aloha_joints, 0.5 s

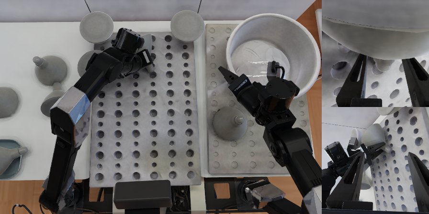R joints 15 79 -60 5 15 64, 344 -195 229, 76 46 -45, -19 -51 -84, 56. L joints -33 138 -129 48 -5 -53, 450 33 61, 36 -40 -84, 24 -83 50, 45. Camera 126 -9 868, 20 -1 -98, -2 -100 1
[-0.574, 2.409, -2.257, 0.842, -0.080, -0.918, 0.46, 0.269, 1.386, -1.048, 0.095, 0.259, 1.114, 0.57]

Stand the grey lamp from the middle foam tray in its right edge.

[-0.577, 2.436, -2.283, 0.845, -0.071, -0.922, 0.00, 0.269, 1.386, -1.048, 0.095, 0.259, 1.114, 0.59]
